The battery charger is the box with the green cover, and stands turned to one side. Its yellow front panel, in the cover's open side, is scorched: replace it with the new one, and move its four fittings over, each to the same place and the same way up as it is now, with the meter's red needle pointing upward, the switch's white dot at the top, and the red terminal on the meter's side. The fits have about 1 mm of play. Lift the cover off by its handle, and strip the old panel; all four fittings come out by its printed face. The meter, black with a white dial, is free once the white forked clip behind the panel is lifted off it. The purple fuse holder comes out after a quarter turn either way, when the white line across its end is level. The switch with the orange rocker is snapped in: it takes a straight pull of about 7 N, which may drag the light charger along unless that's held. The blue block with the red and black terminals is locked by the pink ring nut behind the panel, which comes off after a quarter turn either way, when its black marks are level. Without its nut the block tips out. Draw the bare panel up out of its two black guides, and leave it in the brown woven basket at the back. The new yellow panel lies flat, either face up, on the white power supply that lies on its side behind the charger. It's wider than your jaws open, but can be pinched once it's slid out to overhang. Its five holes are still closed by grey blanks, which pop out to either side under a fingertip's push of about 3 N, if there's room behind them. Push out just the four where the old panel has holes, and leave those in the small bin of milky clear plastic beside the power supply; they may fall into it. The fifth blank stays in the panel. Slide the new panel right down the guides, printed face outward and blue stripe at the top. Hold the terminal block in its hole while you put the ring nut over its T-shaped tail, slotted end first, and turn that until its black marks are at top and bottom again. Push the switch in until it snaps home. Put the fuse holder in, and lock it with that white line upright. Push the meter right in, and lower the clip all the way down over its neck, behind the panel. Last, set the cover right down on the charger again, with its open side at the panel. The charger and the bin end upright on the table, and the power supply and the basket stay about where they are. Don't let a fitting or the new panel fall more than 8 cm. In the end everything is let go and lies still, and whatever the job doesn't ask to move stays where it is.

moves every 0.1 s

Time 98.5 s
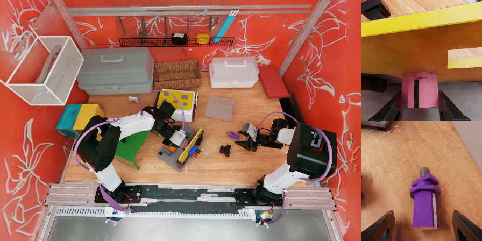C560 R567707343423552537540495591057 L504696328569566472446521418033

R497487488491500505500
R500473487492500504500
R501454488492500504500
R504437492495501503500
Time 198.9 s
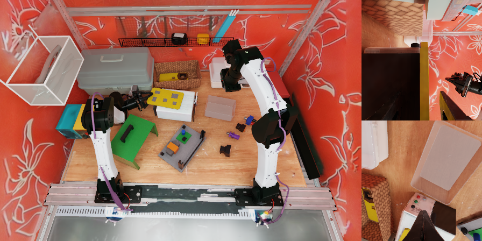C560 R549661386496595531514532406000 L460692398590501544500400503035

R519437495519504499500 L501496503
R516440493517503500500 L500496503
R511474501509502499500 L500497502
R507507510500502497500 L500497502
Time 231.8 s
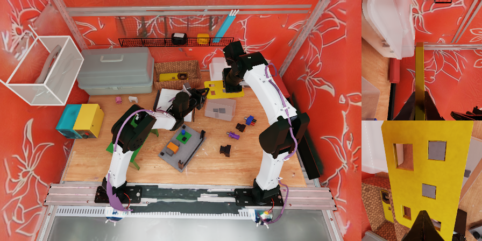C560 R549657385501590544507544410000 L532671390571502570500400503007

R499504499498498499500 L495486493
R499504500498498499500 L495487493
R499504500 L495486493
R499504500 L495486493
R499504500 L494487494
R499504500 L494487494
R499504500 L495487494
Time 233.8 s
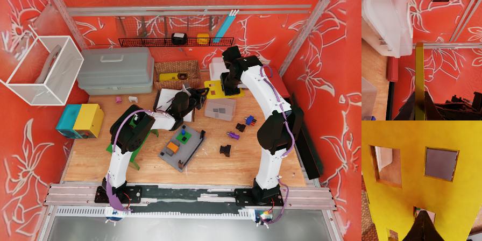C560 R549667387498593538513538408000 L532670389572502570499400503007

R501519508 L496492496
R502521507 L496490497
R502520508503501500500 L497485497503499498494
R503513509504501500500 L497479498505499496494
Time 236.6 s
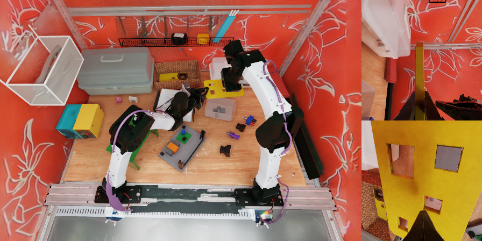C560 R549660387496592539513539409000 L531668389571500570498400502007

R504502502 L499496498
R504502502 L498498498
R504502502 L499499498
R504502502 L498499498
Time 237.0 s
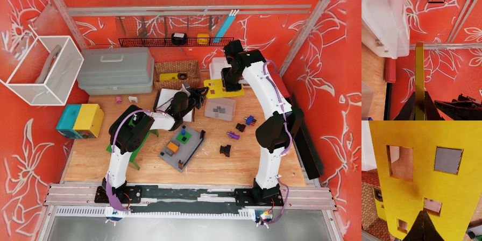C560 R549660387497592539513539409000 L531668389571500570498400501007

R504502502 L499499498
R503502501 L498499498
R502502501 L498499498
R501502501 L498499498
R501502501 L499499498
R501502501 L498499498
R501502501 L498499499
R501502501 L498499499
R501502501 L499499498
L499499498
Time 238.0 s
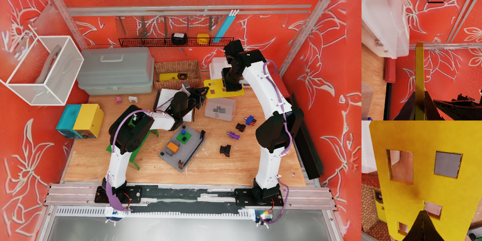C560 R550660388498592539512539409000 L531668389571499570498400501007

L499499498
L498500499
L498500499
hold
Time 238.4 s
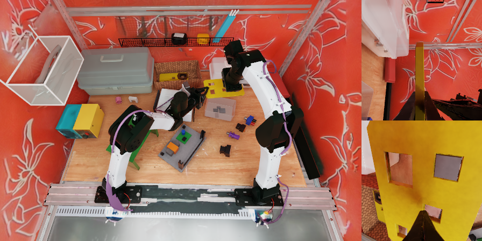C560 R550661388498592539512539409000 L531668389571499570498400501007

hold
R500480499505499501536
R500460498509499502536
R496446489512486502527
R492437480514473502500
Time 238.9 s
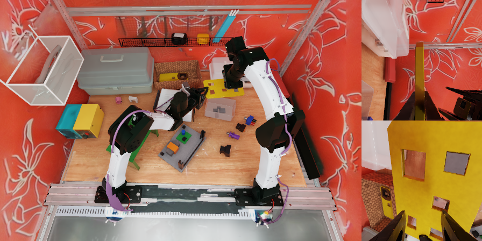C560 R550654388496590543515543411035 L531668389571499570498400501007

R487449469511459500500
R483459464510449499500
R479472462510444498500
R476483461509441497500
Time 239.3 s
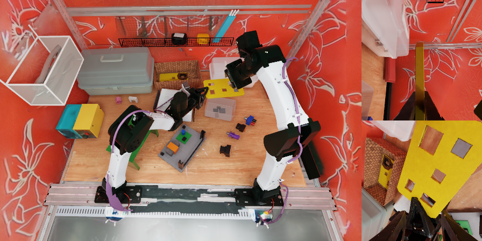C560 R547643379480586546548550428035 L531668389571499570498400501007

R475486461512440497500
R474483462516439499500
R475480460520440500500 L498485494509506512494
R474475460523440502500 L496470487518512523494
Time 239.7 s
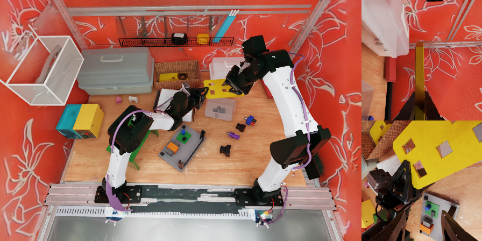C560 R543642369461584538578552465035 L531666388573500568502400498007

R474474460527441504500 L492456477528518532494
R474474460529442506500 L487451472534521537494
R476476459531444507500 L484464465537524539494
R476472460534445508500 L485484460536526542494
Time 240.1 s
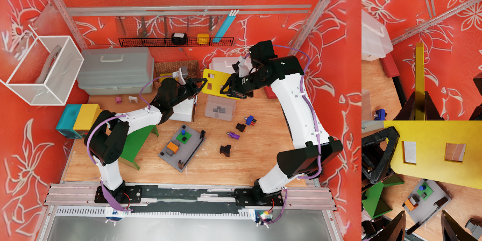C560 R539638358443577530582555516035 L525644380584498555524411461007

R476471460538446510500 L484496454536528541494
R476470460540447511500 L481501448536530539494
R478470459542449513500 L477497443536532532494
R479469459544451514500 L474492439536533527494
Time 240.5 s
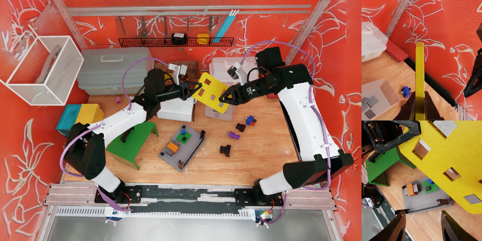C560 R536633347427565521561547564035 L517636366594510534533444424007

R481469458546453516500 L473489437535532520494
R482469457547455517500 L473489436533532516494
R483469458547458518500 L473489436531531511494
R484469460546461518500 L472489436528530508494
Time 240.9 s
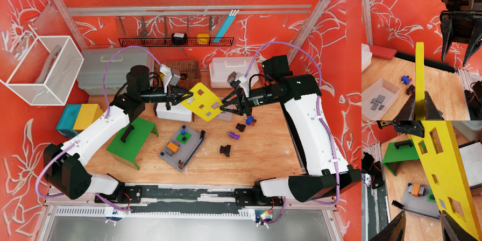C560 R533629337415552513527521594035 L508627348598513512515480403007

R486480475533471516500 L476491445523526505494
R488490490519480513500 L479493452518522503494
R491495497509487510500 L490506474507516504494
R492496499505491508500 L499520493498510505494
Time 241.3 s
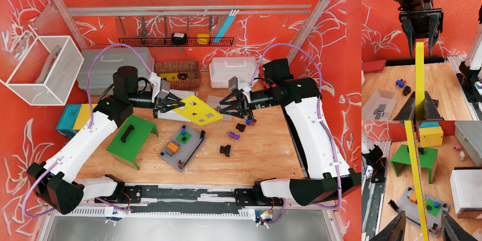C560 R532627334411545508511505599035 L502621335599513498497504400007

R493494497504493508500 L504523503493506505494
R494492494504494508500 L504522507491504505494
R494491493503494508500 L503519506490503505494
R494492493503494508500 L503516505490503504494
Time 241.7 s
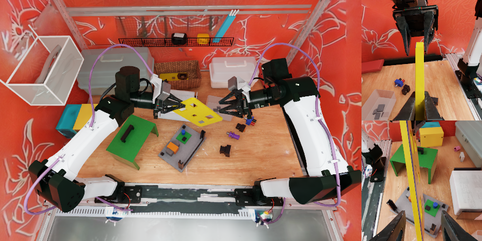C560 R531628335411545507510504599035 L502623335599514496495505400007

R494492493502495508500 L503515505490503504494
R494492493502495507500 L503514505491502504494
R495492493502495507500 L503514505491502504494
R495492493502495507500 L502514505491502504494
R495492493502495507500 L502514505491502504494
R495492493502495507500 L503514505491502504494
R495492493502495507500 L503514505491502504494
R495492493502495507500 L503514505491502504494
R495492493502495507500 L503514505491502504494
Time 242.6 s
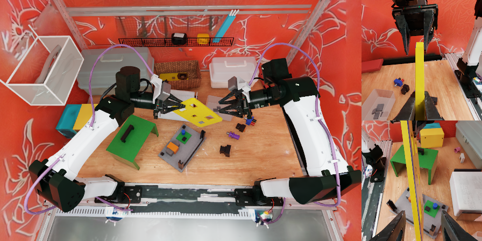C560 R531627334410544507509503600035 L502623335599514495495505400007

R495493494502495507500 L502514505491502504494
R496494495501496506500 L503514505491502504494
R497494496501498504500 L502513504492502503494
R498495497501498503500 L501509503493502503494
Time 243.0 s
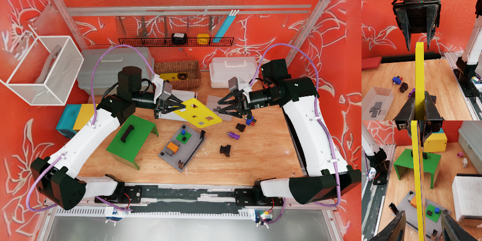C560 R531627334409541505506503600035 L503625336599515495494502400007

R498496497 L501507502494502502494
R498496497 L501507502494502502494
R499496497 L501508502494502502494
R499497497 L501508503494502502494
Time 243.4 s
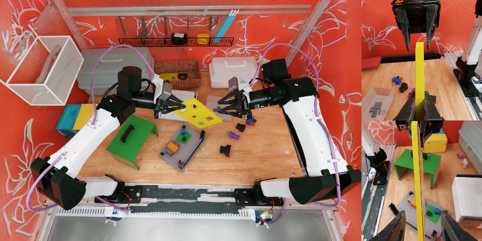C560 R530627334409540504506502600035 L503625336599515494494502400007

R499497497 L501508503494502502494
R499497497 L501508503494501502494
R499497497 L501508503494501502494
R499497497 L501508503494501502494
R499497497 L501508503494501502494
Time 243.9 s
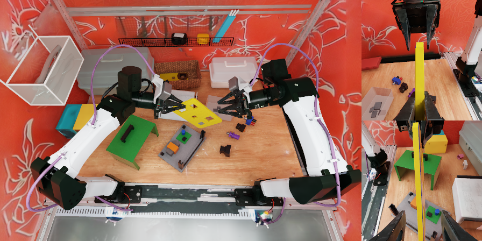C560 R530626333408539504505502600035 L503625336599515494494502400007

R499498498 L501508503494501502494
R499498498 L501508503494501502494
R500499499 L501507502494501502494
L501505501495501502494
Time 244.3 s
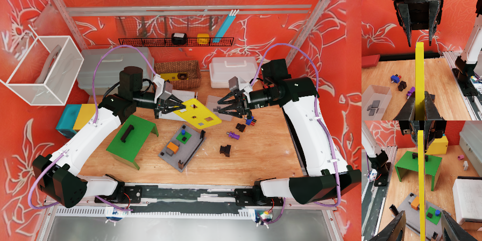C560 R530626333408539504505502600035 L503627337598516494494499400007

L500502499497501501494
L500499498
L500499499
hold
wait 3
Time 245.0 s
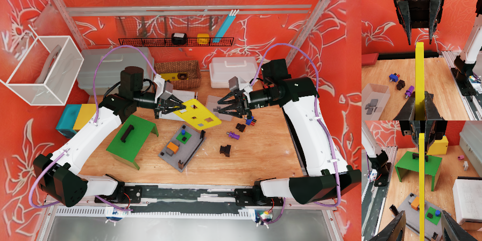C560 R530626333408539504505502600035 L503627337598517493493498400007

hold
hold
hold
hold
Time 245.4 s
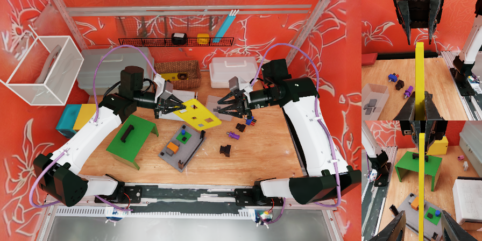C560 R530626333408539504505502600035 L503627337598517492493497400007

hold
hold
hold
R496502498500502499514
R492504496501503498514
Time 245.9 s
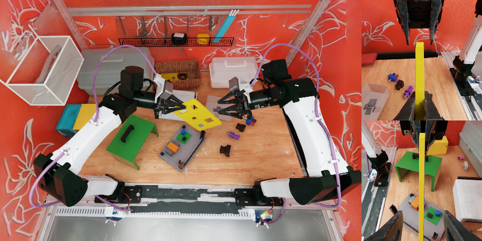C560 R530626333408538504505502600044 L503627336598517492493497400007

R488506497501504498509
R486506501502504498500
R486509507501505498500
R486511512500506498500
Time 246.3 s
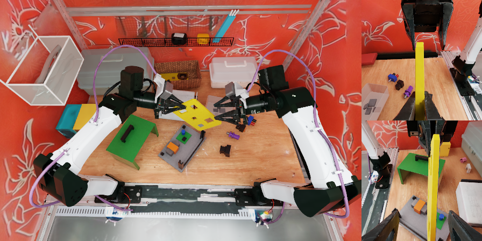C560 R526628329407537504505502600049 L503627336598517492493497400007

R485511513500506498500
R484509512501506499500
R483507512502506499500
R482505512502506499500
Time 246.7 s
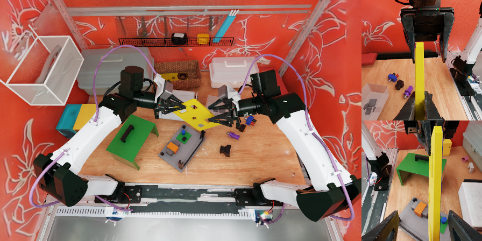C560 R522631330407537504506503600049 L503627336598517492493497400007

R482504514502505499500
R482505514502505499500
R482509516501506498500
R480514517500506497500
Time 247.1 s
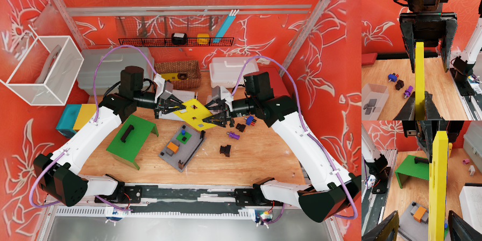C560 R517632330407537504505502600049 L503627336598517492493497400007

R479514518500506497500
R479514518500506498500
R480513518500506498500
R480511516500506498500
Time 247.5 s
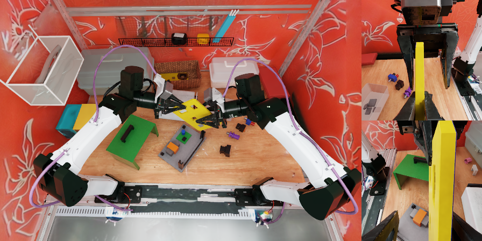C560 R511635331407537504506504600049 L503627336598517492493497400007

R485507516501506498500
R490506515501506498500
R495504513501504499500
R497503511501502500500
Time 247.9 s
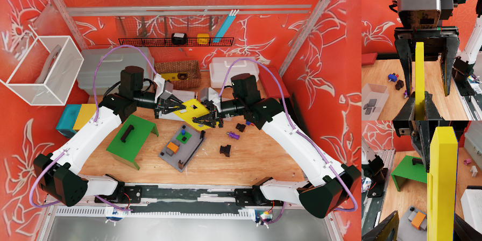C560 R509635332407537505506503600049 L503627336598517492493497400007

R497504510
R496503509
R496503509
R496503509
R496503509
R496503509
R496503509
R497503508
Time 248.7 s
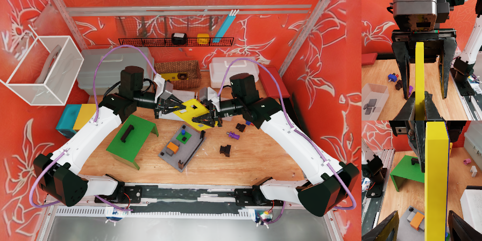C560 R508636333407537504506503600049 L503627336598517492493497400007

R498501505
R499500503
R500500502
hold
